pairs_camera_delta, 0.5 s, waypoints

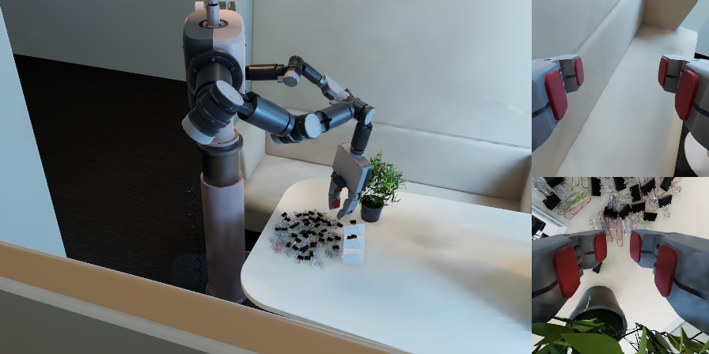R 256 123 2001, -14 75 64, -44 -63 64, 36. L 439 -255 2450, 76 50 41, 5 58 -81, 105. Base. Camera 1276, 0 -83 -56

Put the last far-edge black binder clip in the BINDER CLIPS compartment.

R: position x=+15 y=+16 z=-11 rotation rx=-1.4 ry=-8.1 rz=-21.7 grip=-1 | L: position x=+0 y=-1 z=-1 rotation rx=+0.0 ry=-0.1 rz=+0.0 grip=-1 | base forward=+0 left=+0 turn_left=+0.0
